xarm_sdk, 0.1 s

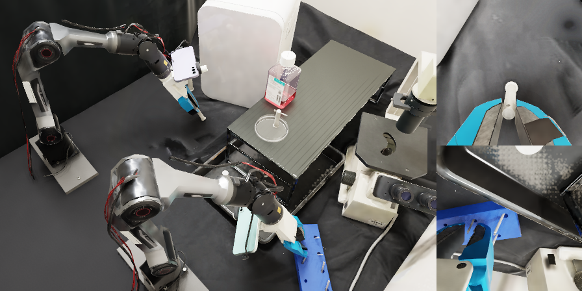R 291 -477 40, 36 -34 -87, 82 55 13, 15. L 422 79 53, 35 -27 -90, -61 -79 0, 12. Camera -108 -562 904, 44 44 -79, 71 -71 0
right.set_servo_cartesian([290.9, -476.8, 40.3, 171.5, 28.7, 119.7])
right.set_gripper_position(92)
left.set_servo_cartesian([421.7, 78.9, 52.8, -179.8, -26.3, -37.5])
left.set_gripper_position(72)

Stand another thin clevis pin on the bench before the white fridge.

right.set_servo_cartesian([289.7, -476.2, 39.4, 171.5, 28.7, 119.7])
right.set_gripper_position(0)
left.set_servo_cartesian([421.7, 78.9, 52.9, -179.9, -26.3, -37.5])
left.set_gripper_position(152)
